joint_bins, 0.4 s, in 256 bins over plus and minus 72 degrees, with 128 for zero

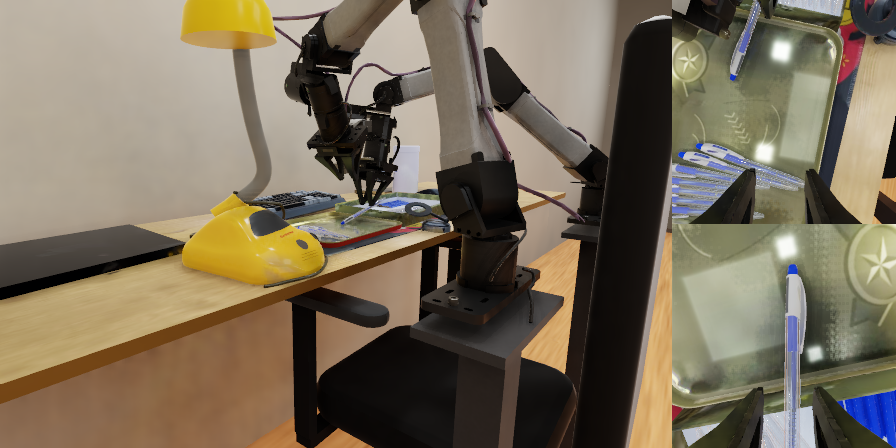R joints 34 141 125 -66 -10 -43, 411 -1 52, 3 23 -97, 98 -22 -2, 26. L joints -14 105 82 -54 27 61, 355 140 124, 8 -48 -87, -98 -20 2, 27. Camera -182 794 198, 64 -74 -20, -76 -66 0

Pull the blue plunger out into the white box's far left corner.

128 128 125 131 128 128 76 128 128 128 128 128 128 72
